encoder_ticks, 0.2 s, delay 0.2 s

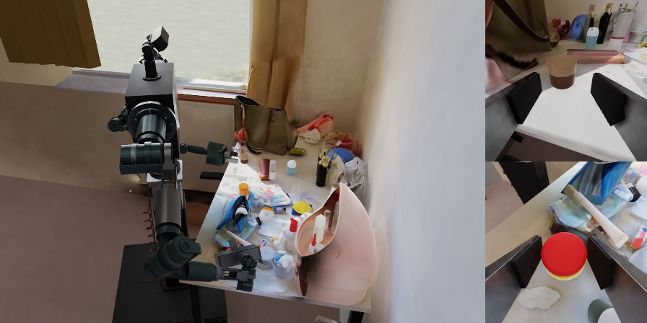R joints -92 14 50 -100 126 59 -113, 242 -373 54, -14 76 -64, 99 17 -1, 49. L joints -38 -104 107 -114 -1 -10 24, 344 305 32, 96 -11 -26, -11 -99 0, 57. Camera 149 -1369 1162, 11 82 -56, 99 -14 0
1003,2204,2622,914,3481,2721,763,49,1615,869,3269,756,2034,1932,2322,57

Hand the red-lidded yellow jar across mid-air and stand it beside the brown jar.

1099,2214,2648,843,3429,2771,923,45,1620,992,3397,671,2067,2043,2313,55
